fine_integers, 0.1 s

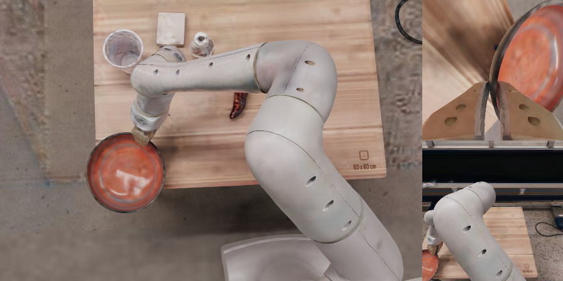R 448 347 69, -39 28 -88, -69 54 48, 8. Camera 258 187 1245, 14 -1 -99, -10 -99 0
44791,34747,6880,12494,-25503,-6418,839

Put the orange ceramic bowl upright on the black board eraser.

44985,35180,6293,12521,-25554,-6479,0
